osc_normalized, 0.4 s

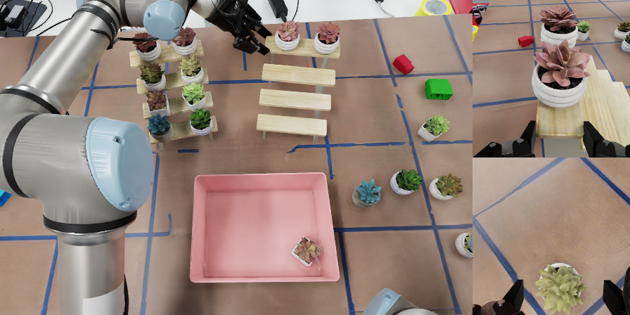R 264 -553 72, -24 -29 -93, -77 64 0, 83. L 778 -81 178, -12 -76 -64, -99 15 0, 51. Camera 165 -18 802, 41 3 -91, -1 -100 -4

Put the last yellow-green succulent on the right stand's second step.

[-0.003, -0.001, -0.146, 0.000, 0.000, 0.000, -0.91, 0.000, 0.000, 0.000, 0.000, 0.000, 0.000, 0.74]
